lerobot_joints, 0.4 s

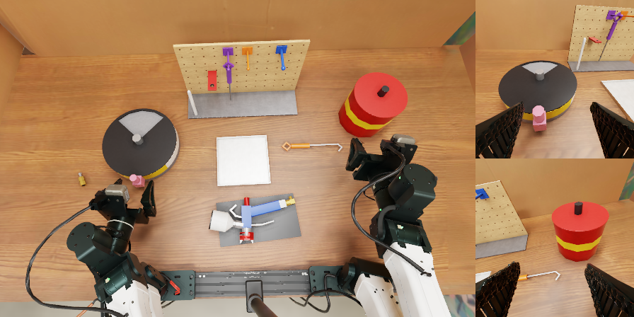R joints -14 51 19 10 -10 3, 314 -299 174, 93 -6 -37, -11 -99 -12, 78. L joints 36 29 1 7 41 12, 243 291 130, 96 -11 -28, -10 -99 5, 81. Camera 68 26 801, 34 0 -94, -3 -100 -1
{"right_j1.pos": -13.8, "right_j2.pos": 51.2, "right_j3.pos": 18.9, "right_j4.pos": 10.4, "right_j5.pos": -9.7, "right_j6.pos": 3.3, "right_grip.pos": 80, "left_j1.pos": 36.3, "left_j2.pos": 28.8, "left_j3.pos": 0.8, "left_j4.pos": 6.6, "left_j5.pos": 40.8, "left_j6.pos": 11.8, "left_grip.pos": 83}

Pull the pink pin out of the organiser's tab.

{"right_j1.pos": -16.1, "right_j2.pos": 69.4, "right_j3.pos": 38.8, "right_j4.pos": -0.1, "right_j5.pos": -10.9, "right_j6.pos": -2.2, "right_grip.pos": 62, "left_j1.pos": 48.7, "left_j2.pos": 54.2, "left_j3.pos": 11.0, "left_j4.pos": 3.1, "left_j5.pos": 65.3, "left_j6.pos": 38.9, "left_grip.pos": 66}
